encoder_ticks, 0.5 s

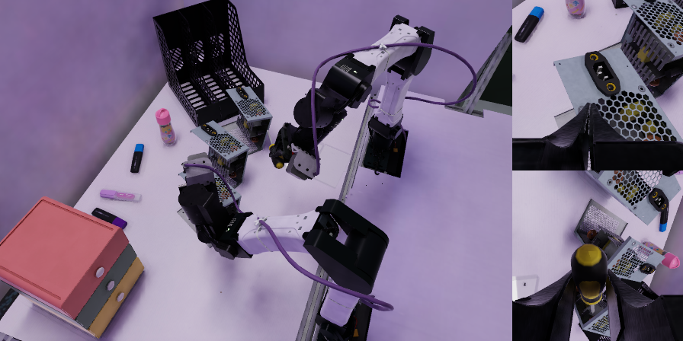R joints 64 97 98 -54 15 -47, 239 41 235, 48 41 -78, 81 15 57, 26. L joints -8 91 49 26 44 11, 410 138 169, 60 -78 -21, -79 -61 0, 0. Camera 84 595 942, 21 -57 -80, -94 -35 0
2782,3154,3161,1430,2214,1518,26,1960,3078,2600,2341,2550,2172,0

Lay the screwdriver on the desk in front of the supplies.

2862,3283,3116,1266,2158,1270,0,1960,3070,2608,2326,2548,2171,0
